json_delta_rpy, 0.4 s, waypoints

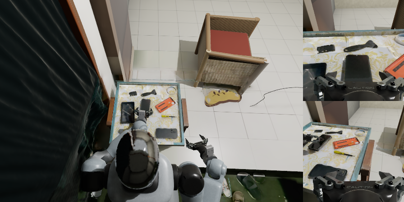R 295 -315 169, 78 23 -58, 27 -96 -2, 101. L 571 23 47, 82 -6 -57, -7 -100 0, 100. Camera -92 -42 1332, 49 1 -87, 2 -100 0

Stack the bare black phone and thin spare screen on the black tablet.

{"left": {"position": {"x": 12.2, "y": -2.8, "z": -23.1}, "rotation": {"roll": 0.0, "pitch": 0.0, "yaw": 0.4}, "grip": 1.00}}
